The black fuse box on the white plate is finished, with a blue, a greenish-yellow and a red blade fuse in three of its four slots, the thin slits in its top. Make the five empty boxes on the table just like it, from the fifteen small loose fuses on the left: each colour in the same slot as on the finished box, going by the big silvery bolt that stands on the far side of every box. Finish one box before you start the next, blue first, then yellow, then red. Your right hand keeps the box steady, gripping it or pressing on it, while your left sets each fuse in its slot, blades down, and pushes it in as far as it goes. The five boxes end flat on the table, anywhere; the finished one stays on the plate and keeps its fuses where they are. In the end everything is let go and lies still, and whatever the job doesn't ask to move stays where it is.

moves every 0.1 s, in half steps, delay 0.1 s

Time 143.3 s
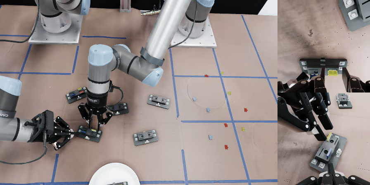C559 R452697313572568517523500403000 L468691319489587452597500476032

L510460498498514470500
L514460498496516462500
L512468498498514470500
L508476498498510478500
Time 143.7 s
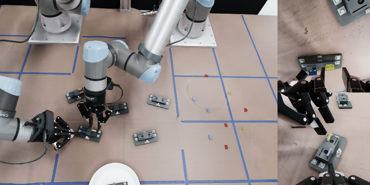C559 R452697313572568517523500403000 L470687319497588452595487471032

L504482498498506488500
L502488498498502494500
L500490498
L498490498
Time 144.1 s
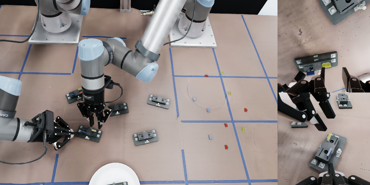C559 R452697313572568517523500403000 L471686319500587452593482469032

L498492500
L498492500
L498492500
L498492500
L498494500
L498494500
L500494498
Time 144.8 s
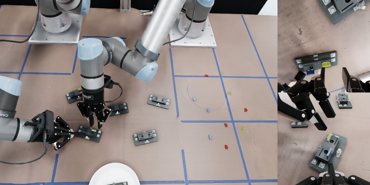C559 R452697313572568517523500403000 L470686319501587451593482469032

L500496498
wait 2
L506498496500502498500
L520498490500504494500
L542500478502508486500
L570500467504514478500
L600502455506518470500
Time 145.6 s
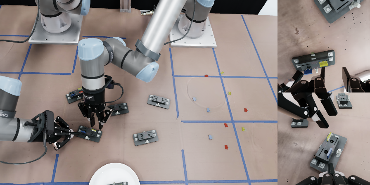C559 R452697313572568517523500403000 L473685318502587451592479467032

L631502445508524462500
L659502437512530454500
L683500434516534448500
L705500436521538444500
